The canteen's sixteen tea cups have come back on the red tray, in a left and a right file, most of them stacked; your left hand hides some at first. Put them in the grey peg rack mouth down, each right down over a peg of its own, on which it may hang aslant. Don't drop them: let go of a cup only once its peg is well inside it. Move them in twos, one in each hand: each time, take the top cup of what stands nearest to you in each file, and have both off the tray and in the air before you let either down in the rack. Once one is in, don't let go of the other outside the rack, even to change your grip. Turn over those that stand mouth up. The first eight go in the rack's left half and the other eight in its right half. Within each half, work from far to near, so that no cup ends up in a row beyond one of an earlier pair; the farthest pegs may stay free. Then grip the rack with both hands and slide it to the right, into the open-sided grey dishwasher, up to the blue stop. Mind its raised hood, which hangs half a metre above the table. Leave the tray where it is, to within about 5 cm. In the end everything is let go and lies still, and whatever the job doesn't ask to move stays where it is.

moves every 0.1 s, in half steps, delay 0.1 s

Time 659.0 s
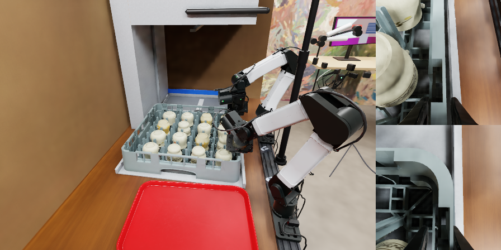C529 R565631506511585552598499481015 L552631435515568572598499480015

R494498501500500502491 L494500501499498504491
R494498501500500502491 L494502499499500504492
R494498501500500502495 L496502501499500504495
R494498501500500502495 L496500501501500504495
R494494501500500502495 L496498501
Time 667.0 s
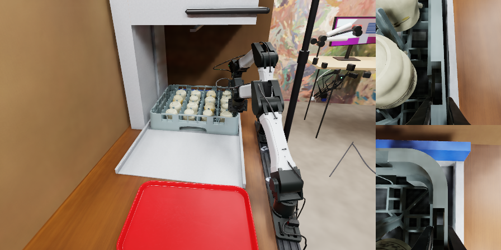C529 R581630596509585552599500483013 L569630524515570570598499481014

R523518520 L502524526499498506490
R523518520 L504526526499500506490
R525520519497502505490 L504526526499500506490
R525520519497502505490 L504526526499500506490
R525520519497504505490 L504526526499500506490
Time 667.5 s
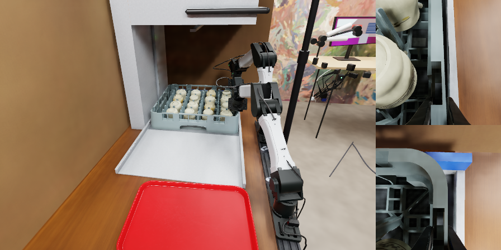C529 R581630599509585552599500484013 L569630527514570570598499481014

R525520519497504505490 L504526526499500506490
R523518513497504505490 L502526520499500506490
R523520509497504505490 L501526516501500506490
R523520509497504505490 L501526516501500506490
R524520509497502505490 L503526516501500506490
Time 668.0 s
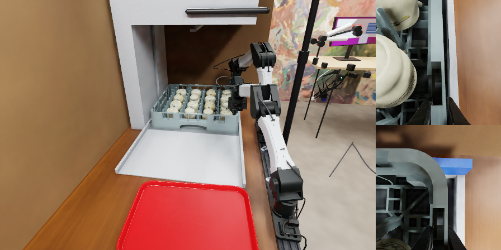C529 R581630600509585552599500484013 L569630528514571569598499481014

R525520511497504505490 L503526516501500506490
R523520509497504505490 L501526516501500506490
R523520509497502505490 L501526516501500506490
R523520509497502505490 L501526516503500505490
R523520509497502505490 L501526516503500505490
R523520509497502505490 L503528516501500506490
R523520509497502505490 L503528516501500506490
R523520509497502505490 L501526516503500505490
R523520509 L501526516503500505490
R511510506498502502527 L502514508501500504527
R500500502500500500527 L502500500500500500527
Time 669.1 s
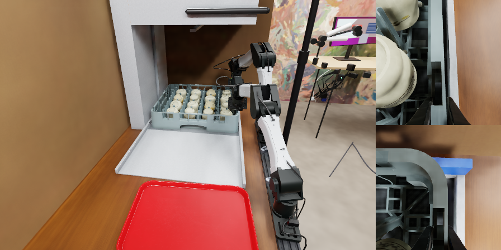C529 R582629601511584553599498483021 L570629530515569571598499480021

R495508497497500503519 L501508494496498501519
R473536477488492513500 L493526485491494504500
R472526475491492516500 L487514486491492506500
R472514475492490518500 L485500487493490508500
R472490475498490519500 L485474487498488509500
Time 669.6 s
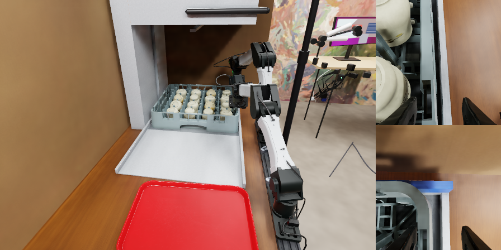C529 R585625604517581557598493480040 L572627531520566572597496477040

R472466475504488520500 L483448487502488508500
R471446478509486521500 L483422487508486508500
R462452476509482525500 L483410487510486508500
R451472453497480525500 L482420463502486508500
R447490428487480525500 L479438439493486508500
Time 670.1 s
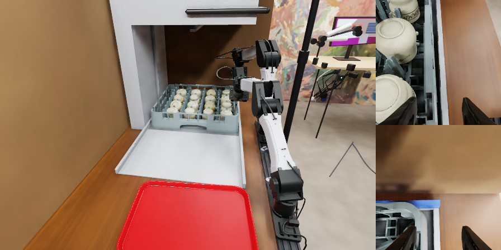C529 R588605604520570569597494477040 L572610531519559579597499477040

R440504403476482524500 L476464407483488506500
R435510387473484524500 L472482389479488507500
R427524381469486527500 L468500380475490507500
R429530380467488528500 L465510379475490507500
R433542392467488528500 L468518390475492509500
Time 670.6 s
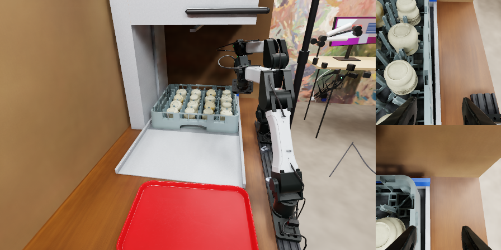C529 R588594584522575562597490478040 L570597512519562576597497478040

R434548404469490529500 L472526402477492509500
R437556436473490528500 L477534433482492510500
R442564457475490528500 L480544457482492510500
R445570471475488528500 L482550473482492510500
R445572471473486526500 L482554475481492508500
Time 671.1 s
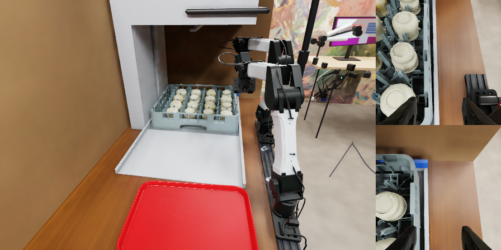C529 R587590575523576561597490476040 L569593503519564575597497477040

R445572471473486526500 L481552478483492508500
R445572473475486526500 L481552478483492508500
R445570475475486526500 L480540482486492509500
R451560480478486523500 L481522490492492508500
R456544487482486522500 L485510497497494507500
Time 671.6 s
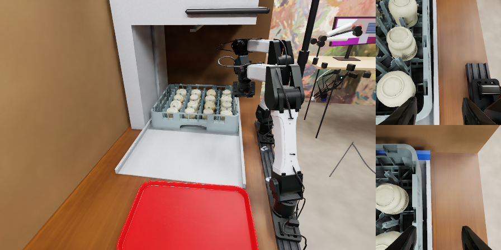C529 R584595573519580557597493477040 L568599500517569570598497479040

R463534490486488519500 L491508498497496505500
R470522492489490515500 L496502499
R476514495492492512500
R483508498496494509500
R489504498497496505500 L502496502
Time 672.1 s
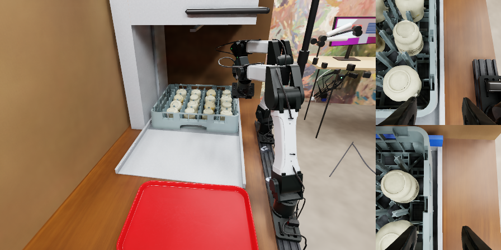C529 R580599572511584553598498481040 L566600499514570570598499481040

R496500499 L502496502
L502496502
L502496502
L502496502
L502496502
L502496502
L502496502
R500496502 L502496502
R500496502 L502496502
R500496502 L502496502
R500496502 L502496502
R500496502 L502496502
R500496502 L500496502
R500496502 L500496502
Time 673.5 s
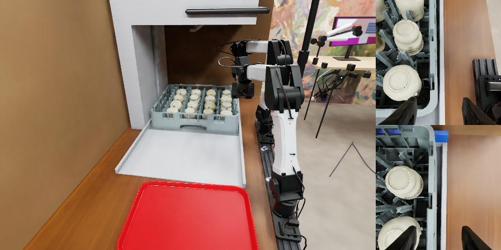C529 R579600571510585552598499482040 L566600499514571569598499481040

R500496502 L502496502
L502496502
hold
hold
hold
hold
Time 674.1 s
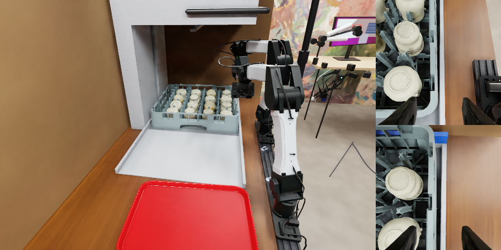C529 R580599572510585552598499482040 L566599499514570570598499481040

done
